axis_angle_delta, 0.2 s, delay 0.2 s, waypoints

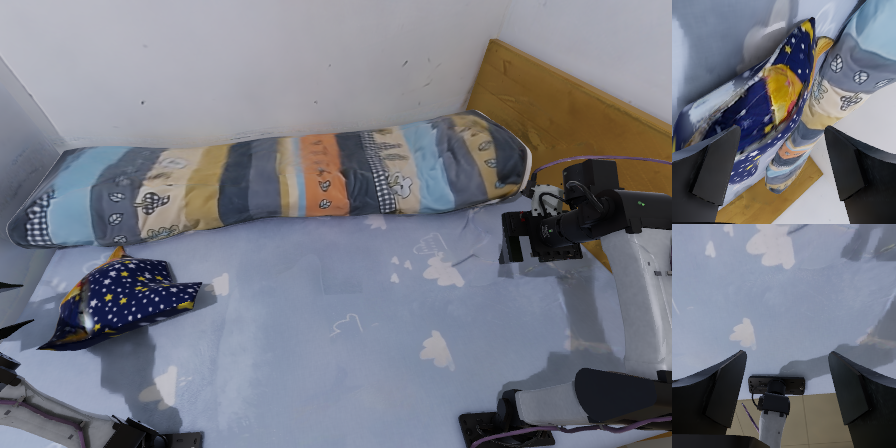R 274 -435 298, 50 2 -87, 1 -100 -2, 87. L 298 765 151, 62 0 -78, 75 30 59, 87. Camera -80 -4 812, 68 -4 -73, -5 -100 0

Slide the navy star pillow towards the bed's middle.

left position: 0.8 1.2 -3.2; rotation: -0.71 0.08 0.70 10.2
